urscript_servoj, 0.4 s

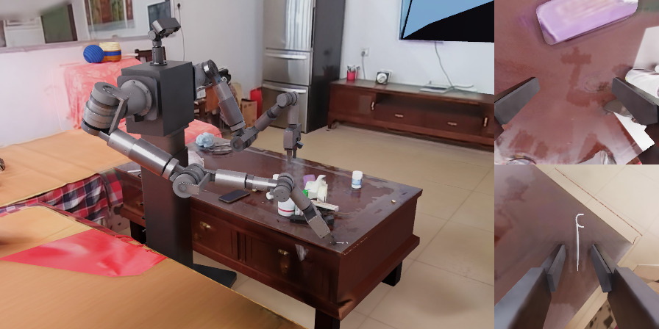R joints 152 -97 -95 -23 13 50 -21, 756 -123 17, 55 25 -80, 42 -91 1, 29. L joints -115 -86 105 -110 -13 133 -20, 454 423 117, 1 -1 -100, -2 -100 1, 80. Camera 991 -1675 873, -32 88 -34, 94 34 0
servoj([2.6533, -1.6996, -1.6588, -0.3993, 0.2259, 0.8697, -0.3589]) # right
rq_move(164) # right
servoj([-2.0098, -1.5086, 1.8351, -1.9281, -0.2337, 2.3178, -0.3563]) # left
rq_move(0) # left

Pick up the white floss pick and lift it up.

servoj([2.6528, -1.6996, -1.6587, -0.3991, 0.2313, 0.8696, -0.3595]) # right
rq_move(255) # right
